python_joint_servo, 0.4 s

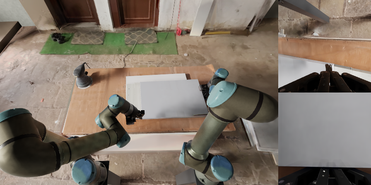R joints 62 -69 114 -133 -86 62, 527 -455 23, 0 9 -100, 100 2 0, 0. L joints 37 -96 139 -158 -100 -56, 332 53 131, 10 -42 -90, 0 91 -42, 0. Camera -90 46 1075, 55 1 -83, -2 -100 -3
right.servo_j([1.089, -1.201, 1.990, -2.319, -1.503, 1.076])
right.gripper.move(0.000)
left.servo_j([0.642, -1.672, 2.430, -2.752, -1.747, -0.972])
left.gripper.move(0.000)

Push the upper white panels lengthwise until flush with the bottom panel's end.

right.servo_j([1.117, -1.206, 2.005, -2.327, -1.498, 1.102])
